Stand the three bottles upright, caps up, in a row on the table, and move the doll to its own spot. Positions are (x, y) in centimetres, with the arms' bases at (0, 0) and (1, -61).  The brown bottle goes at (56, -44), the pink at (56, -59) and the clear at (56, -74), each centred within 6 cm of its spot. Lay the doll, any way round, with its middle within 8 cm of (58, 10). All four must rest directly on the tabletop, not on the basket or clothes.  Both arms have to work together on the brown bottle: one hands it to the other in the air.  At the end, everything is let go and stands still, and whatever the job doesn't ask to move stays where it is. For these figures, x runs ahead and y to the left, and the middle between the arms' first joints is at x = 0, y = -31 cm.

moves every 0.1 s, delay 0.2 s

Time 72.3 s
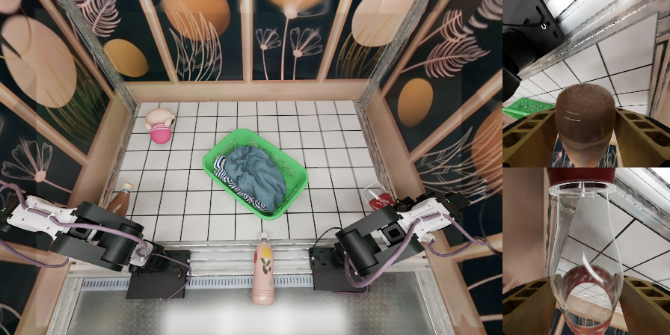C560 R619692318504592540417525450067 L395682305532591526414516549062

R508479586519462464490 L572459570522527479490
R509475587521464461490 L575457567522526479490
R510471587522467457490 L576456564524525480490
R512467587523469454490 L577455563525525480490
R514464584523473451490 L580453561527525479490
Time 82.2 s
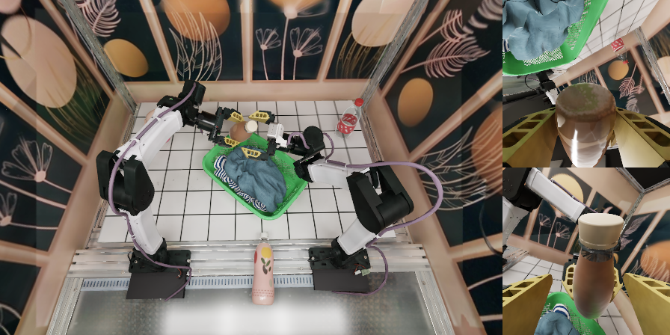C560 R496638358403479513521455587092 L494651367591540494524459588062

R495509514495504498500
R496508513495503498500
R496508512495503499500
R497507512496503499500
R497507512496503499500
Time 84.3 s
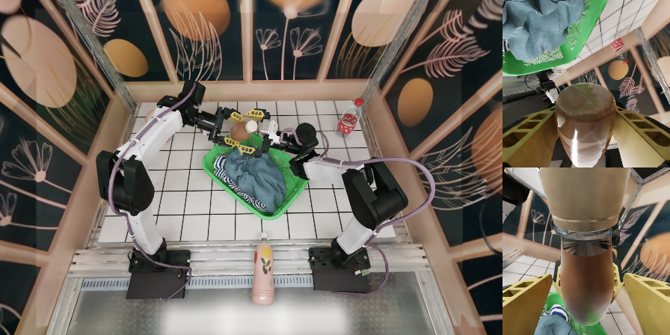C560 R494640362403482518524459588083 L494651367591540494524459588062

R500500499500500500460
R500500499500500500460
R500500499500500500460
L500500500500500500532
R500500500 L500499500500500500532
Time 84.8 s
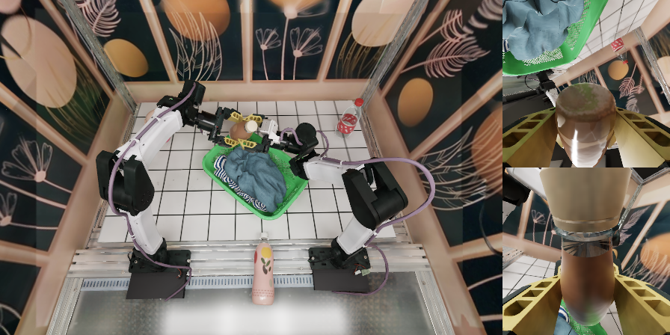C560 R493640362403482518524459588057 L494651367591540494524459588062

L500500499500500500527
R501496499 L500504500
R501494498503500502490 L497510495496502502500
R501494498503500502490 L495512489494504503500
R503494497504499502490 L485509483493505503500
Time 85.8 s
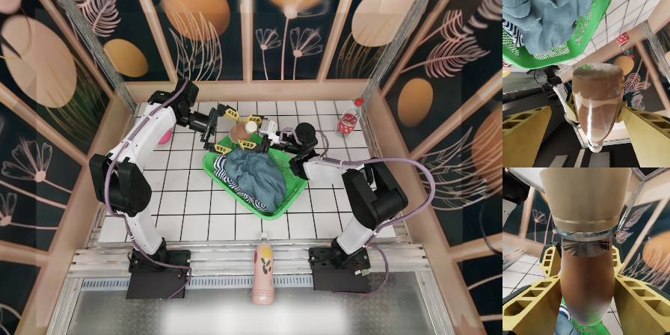C560 R494642362403483517523460589057 L488645362591541491528456585092

R547528566483520495490 L461514547543493516500
R546536577478522495490 L461514542550491520500
R545537584476525496490 L461507530555489522500
R548536586476527496490 L460495525559488523500
R549541581475527496490 L459488523562486524500
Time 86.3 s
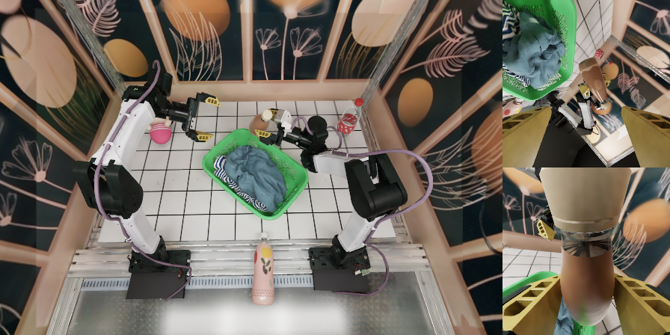C560 R509651382408492538539471588057 L473644373586547517528427562092

R550547577475527496490 L458487525562484524500
R543555566476524497490 L457488524561482525500
R538560557478522497490 L456484523561480525500
R527558541483516498490 L456487515557479524500
R519553530489511499490 L457489507552478522500
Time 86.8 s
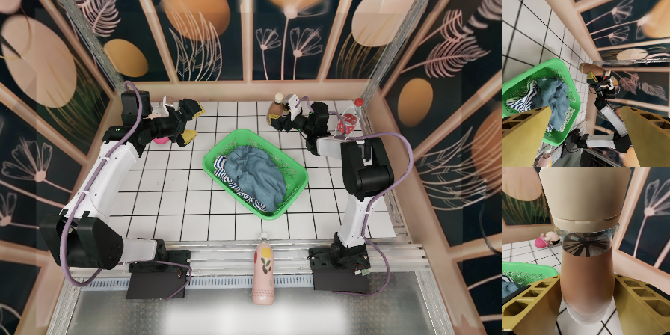C560 R525669410424512564564491577057 L460642370571541557543410510092

R514544518495507500490 L463502500539481518500
R511536512498504501490 L469511496527484514500
R509521509502503501490 L476511500517487510500
R508509508504502502490 L481509504511489507500
R508502507504501502490 L485501510509491505500
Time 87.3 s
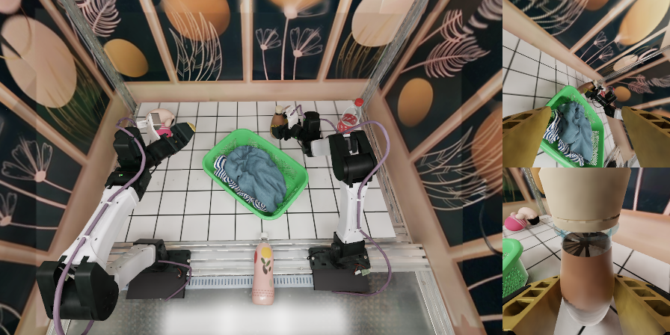C560 R529695417433529568572502570057 L451648364556523580559422481092

R508504505502501502490 L486498511507492505500
R508504505 L487496512506492504500
R508504504 L487497512506492504500
R509504504 L487497512506492504500
R509504504 L487497511505492504500
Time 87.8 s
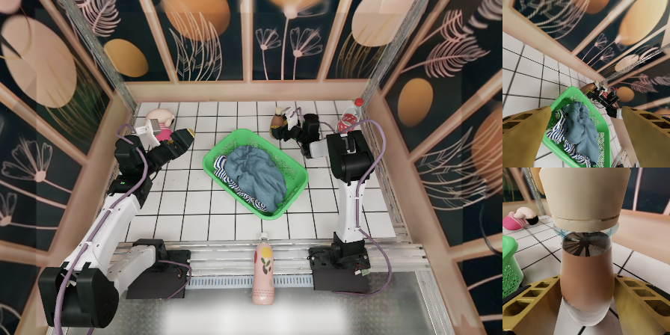C560 R529696418433526569572500570057 L450650363554521582562424479092

R508504504 L489499510504493503500
R509504504 L492501508502495502500
R508504504 L495503505501497501500
R507504503 L498505504
R504504501 L499505502
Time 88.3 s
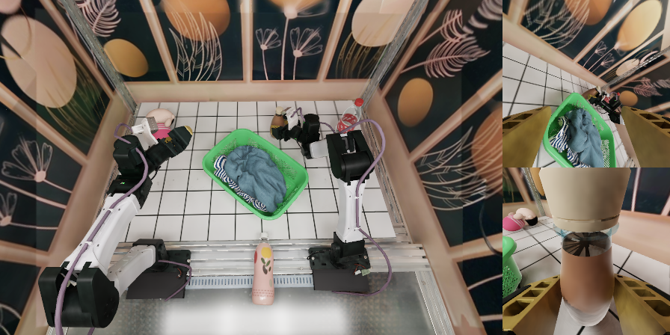C560 R529696419433525570572500569057 L447648365548517586565427478092

R501503499 L501503501
R500503498
R500504498
R500503498
R499503498
R499503498
R500503498
R500503498
R500503498
R499503498
R500502499500500500537
R500500500500500500537
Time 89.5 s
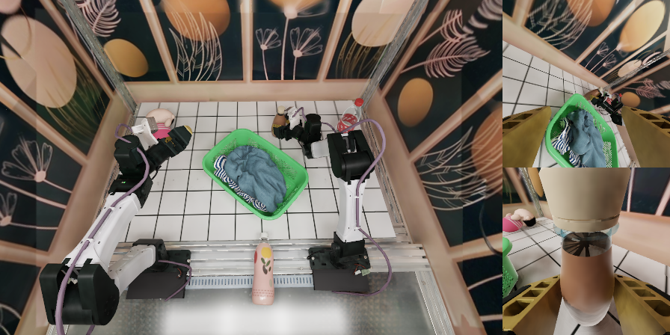C560 R531696419434524571573500568057 L446649366547518586566427479092

R500500500500500500531
hold
R500497496
R502495493500498500500
R511489483499498500500
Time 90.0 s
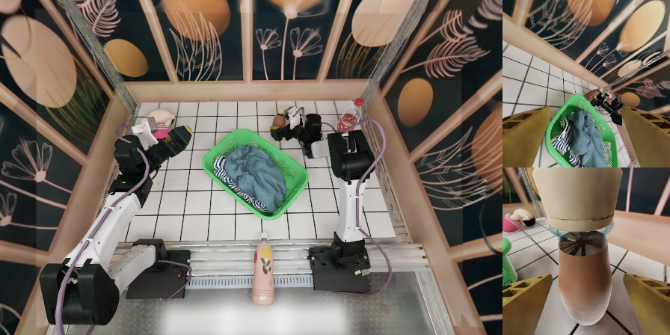C560 R531696420434524571573500568092 L446649366547518586566427479092

R519482472498498500500
R525474463492501500500
R526461462490503501500
R516456462483507502500
R507462459475510502500
R495470452468513501500
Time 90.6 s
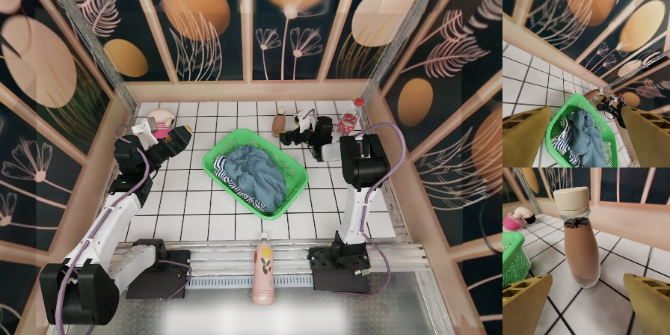C560 R541692410437532571576507564092 L446649366547518586566427479092

R489476445464516499500
R478480433462516496500
R475479426463516493500
R475476419467515490500
R478477413469514488500
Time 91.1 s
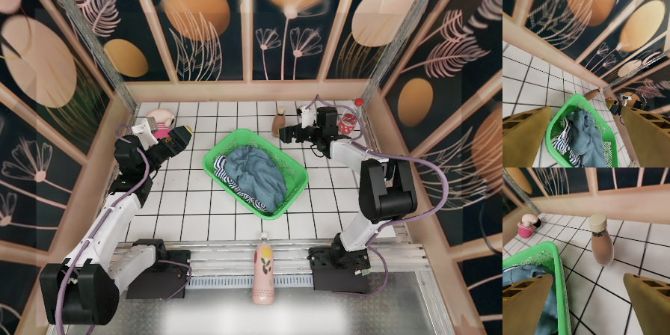C560 R537677393446554564583527548092 L446649366547518586566427479092

R481483407471513487500
R485487404472513486500
R490492401473513487500
R495493401474513487500
R499496402475514489500
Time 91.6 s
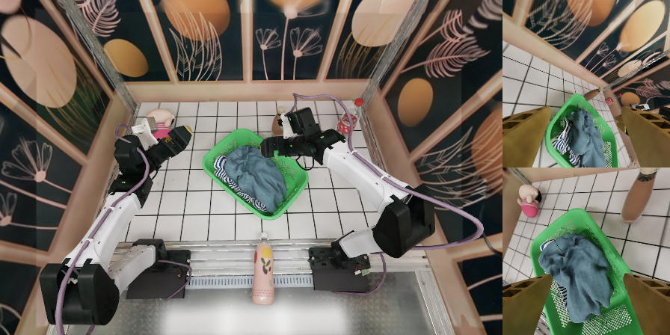C560 R522668361458579544590530531092 L446649366547518586566427479092

R500498404475515489500
R501504405475515490500
R501508407475516490500
R502514408475516489500
R501518409475515487500
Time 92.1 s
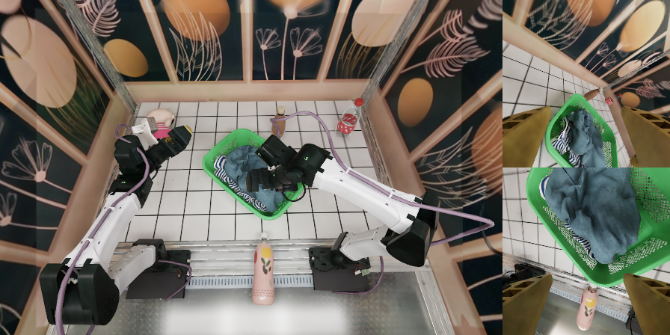C560 R513669324470594518595527515092 L446649366547518586565427479092

R504525409475514484500
R506533409475513481500
R514534420479510479500
R521532430483507478500
R523522453489504482500
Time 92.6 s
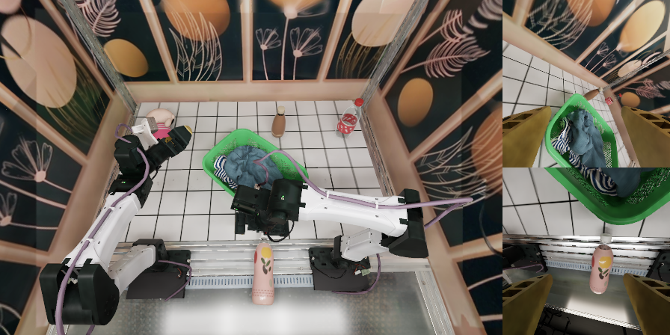C560 R507676290483598495598517500092 L446649366547518586565427479092

R522515469494502486500
R521508483497502489500
R521506489498501490500
R520506492498500491500
R520506493498499491500
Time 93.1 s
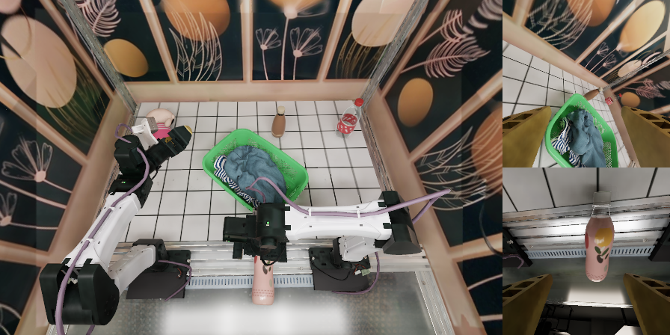C560 R508682276492599485600507495092 L446649366547518586565427479092

R520506493499499491500
R520506493499499491500
R519505494499499492500
R514503496499499494500
R508501498500500497500
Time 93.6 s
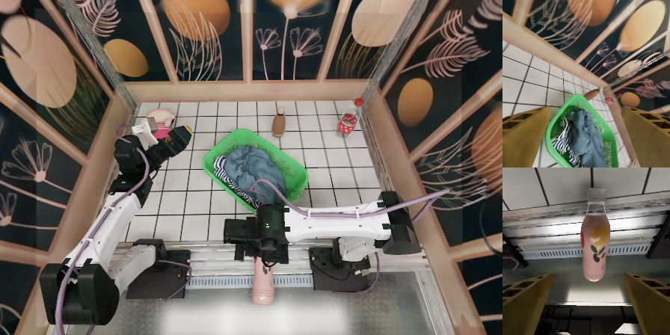C560 R510683275496599484600503494092 L446649366547518586565427479092

R504499499
hold
hold
hold
hold
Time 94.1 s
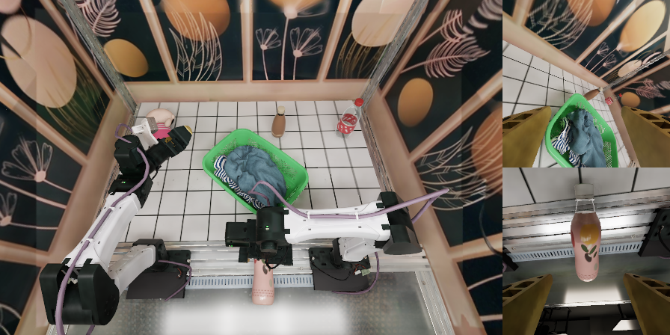C560 R513684274501599483600498495092 L446649366547518586565427479092

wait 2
R499499501
R499499501
R499498501
R498498501
R498498501
R498498500
R498499500
R498499500
R496501500
R493503500500500502500
R489513497500501504500
R484524494501501506500
R487537491501500505500
R488544489501500504500
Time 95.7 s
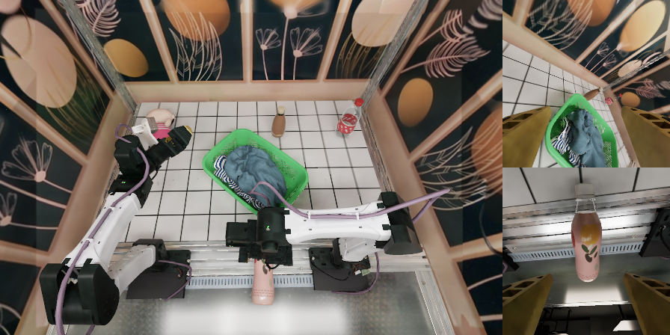C560 R513685274500599483600499494092 L446649366547518586565427479092

R488545491500500504500
R488544492500500503500
R489540494501500502500
R492537494501500501500
R494528496501500500500
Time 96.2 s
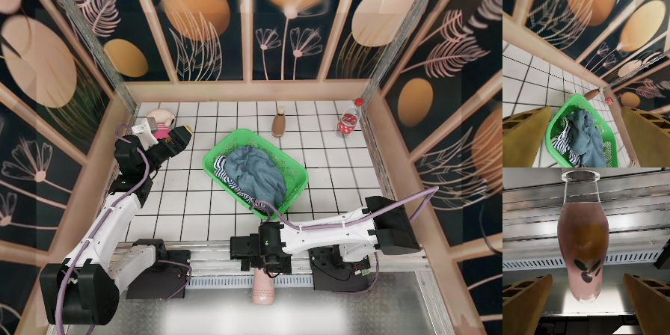C560 R514700270500599483600500495092 L446649366547518586565427479092

R496522499
R495515500
R496511500
R496510501
R497509501
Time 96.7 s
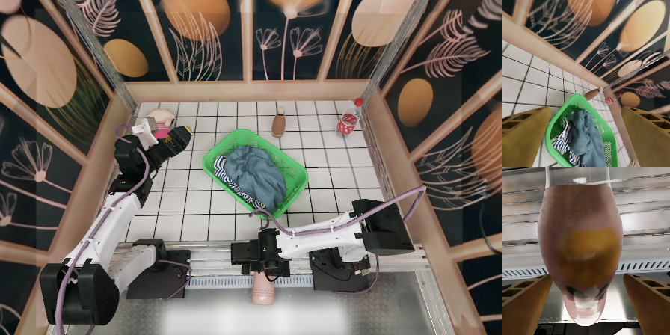C560 R514706268499599483600500496092 L446649366547518586565427479092

R498509501
R499509501
R499508501
R499505501
R499502501
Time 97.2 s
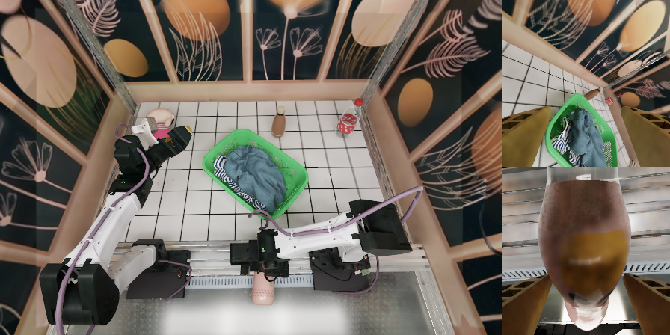C560 R513708268499599483600500496092 L446649366547518586565427479092

hold
hold
hold
hold
hold
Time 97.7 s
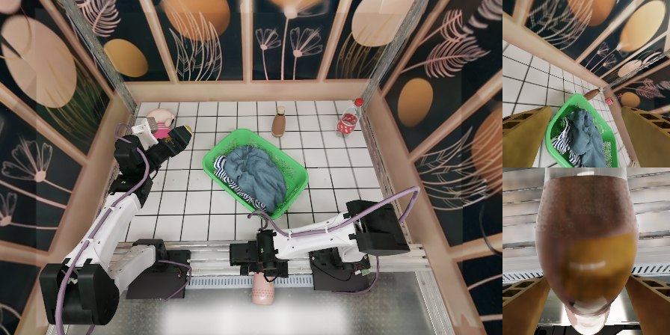C560 R513709268499599484600500496092 L446649366547518586565427479092

hold
R500500500500500499460
R500500499499500500460
R500499499499500500460
R500499499499500500460
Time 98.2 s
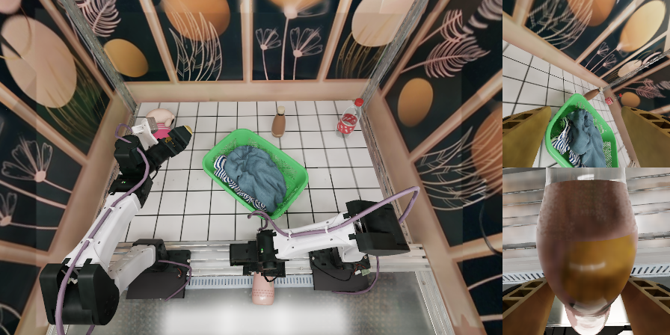C560 R513709269500599484600500496068 L446649366547518586565427479092

R500499499499500500460
R501499499499500500460
R504496499499500498490
R507493500499500497490
R509482500500500496490
R511471501500499494490
R505452504502497499490
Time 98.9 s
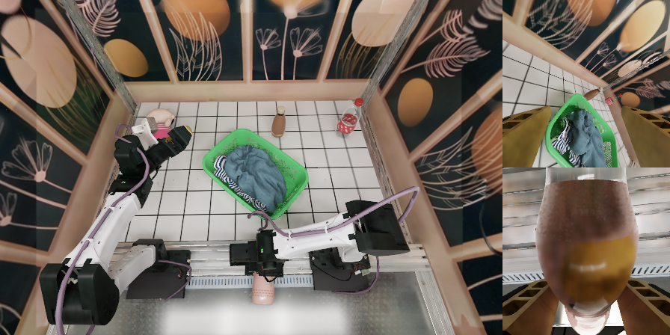C560 R513709269500599484600499496062 L446649366547518586565427479092

R493436507503494506490
R479422516506489519490
R473415524509485526490
R476413536514485531490
R478414547517486533490
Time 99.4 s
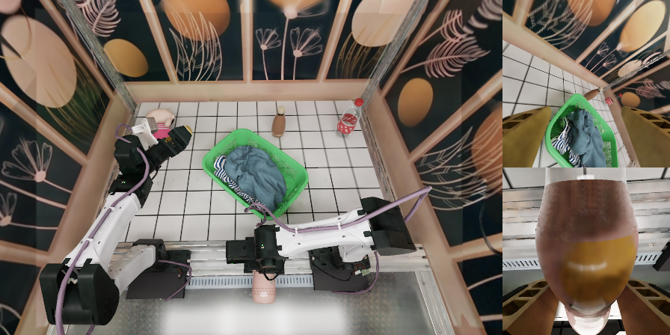C560 R511695271498599488600502501062 L446649366547518586565427479092

R483415558521490533490
R485415563523493533490
R490416568524498532490
R492417572525502532490
R496419578526505531490
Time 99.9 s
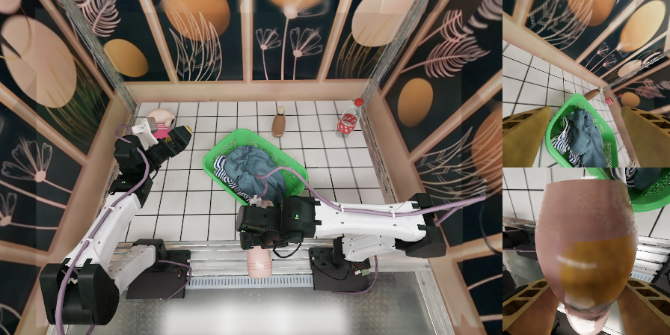C560 R507672288469595503594530514062 L446649366547518586565427479092

R497418581528508532490
R498418585531509532490
R500416588533510532490
R504417590536510530490
R507418591538510528490
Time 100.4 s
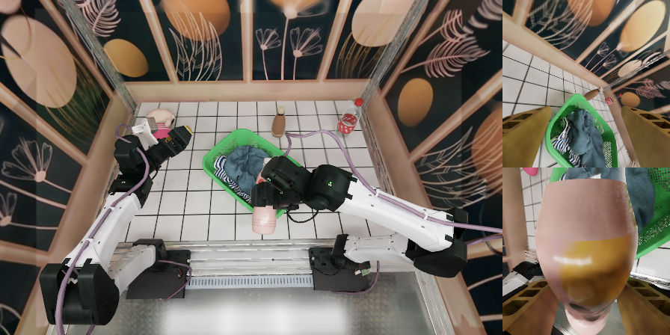C560 R513659316456586527590544509062 L446649366547518586565427479092

R511420590541508525490
R514423589543506522490
R518426588546504518490
R521425588548503515490
R523426589551501511490
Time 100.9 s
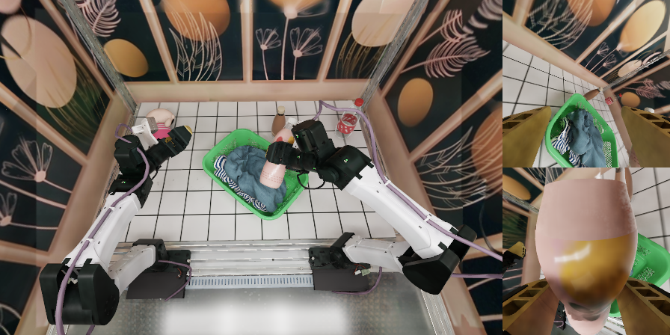C560 R524651348456570557585552503062 L446649366547518586565427479092

R526427590554501507490
R530429587557500501490
R533429584560499496490
R536434579560499490490
R539438576560499486490
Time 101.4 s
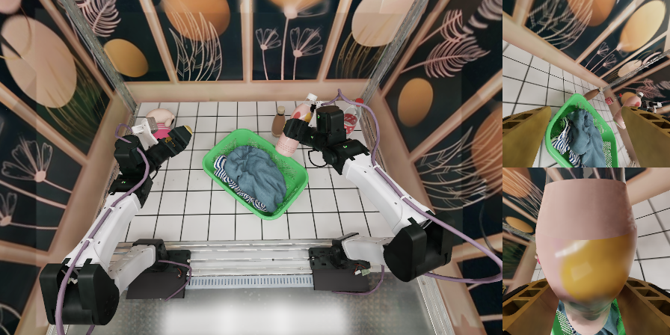C560 R540655378464552578587548508062 L446649366547518586565427479092

R541451572557500482490
R544462570553502479490
R544475566548503477490
R543482562543504477490
R536481552539504480490
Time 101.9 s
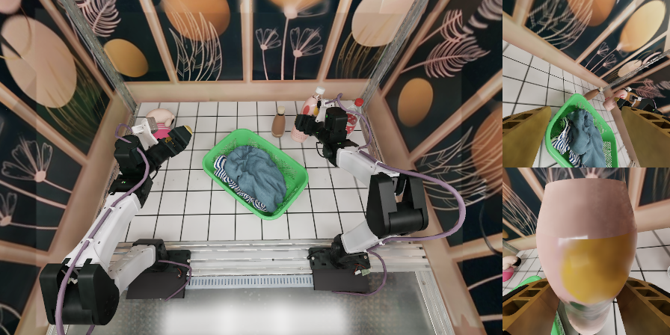C560 R556670401474538589595528515062 L446649366547518586565427479092

R529474545537504484490
R520461538537502488490
R517464533534502491490
R515477525527503494490
R514490518520503495490
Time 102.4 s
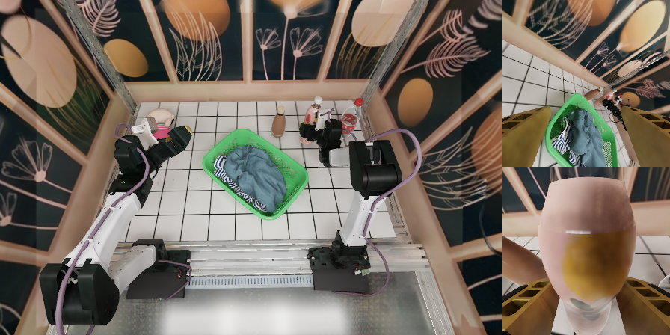C560 R566691414482531593598508517062 L446649366547518586565427479092

R513495512514503496490
R513501509509503496490
R513502507506503497490
R513504506503503497490
R513504505502503498490
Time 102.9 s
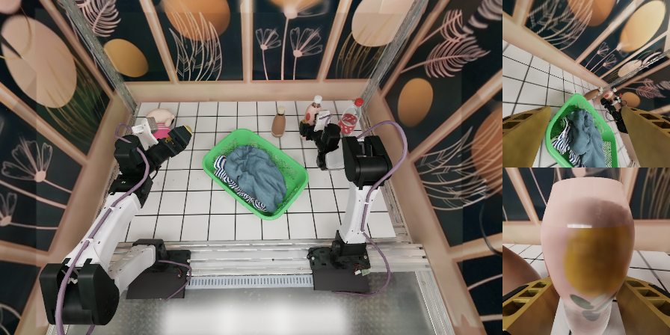C560 R566691418482516597598503518062 L446649366547518586565427479092

R513504505501503498490
R513503505501503498490
R513503505501503498490
R513503505501503498490
R513503505501503498490
R512503504501503498490
R510503503501503498490
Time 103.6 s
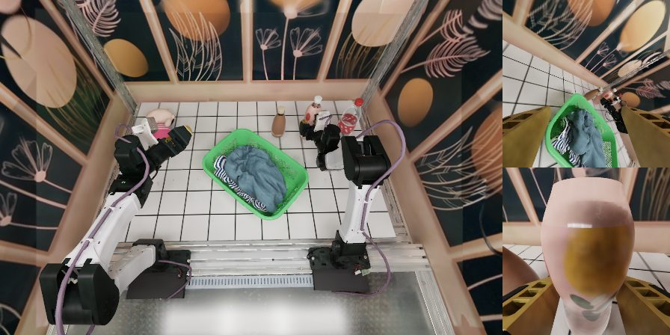C560 R566691419482515597598502518062 L446649366547518586565427479092

R508504501500502498490
R506504500
R504503500
R503503500
R502503500
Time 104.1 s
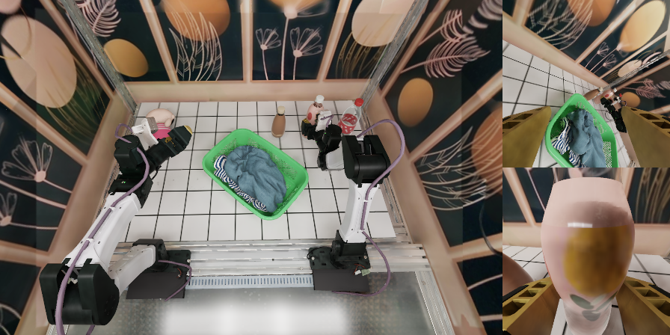C560 R568691420484513598599500516062 L446649366547518586565427479092

R502503499
R502503500
R502503500
R501502500
R501503500
R501503500
R501503499
R501502499
R501503499
R500502499
R500502499
R500502499
hold
R500500500500500500532
R500499500500500500532
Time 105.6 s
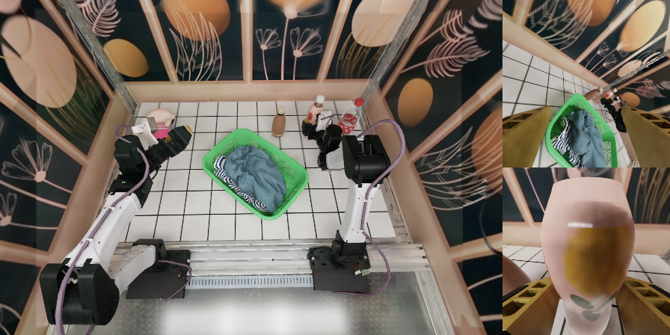C560 R569692420485513598599500516062 L446649366547518586565427479092

R500498501501500500527
R491483502507496501500
R487472498510494501500
R487468495511494501500
R489461480510494501500
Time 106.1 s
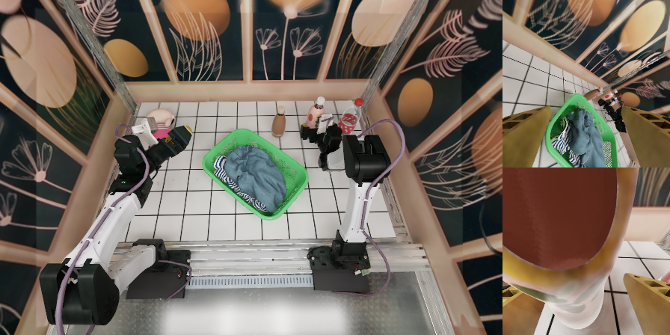C560 R573699419490523597599500511092 L446649366547518586565427479092

R490450469511494501500
R492433458514494501500
R492415456518493501500
R490414460520492501500
R489422464519492501500
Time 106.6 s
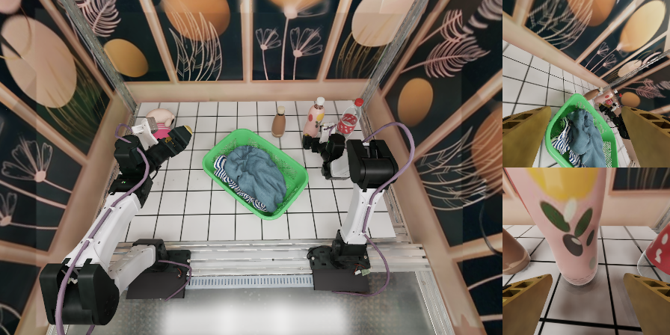C560 R575701406491532594600501509092 L446649366547518586565427479092

R485436476518491501500
R483447485516491501500
R482454495515490501500
R481456499515490501500
R481456500516490501500
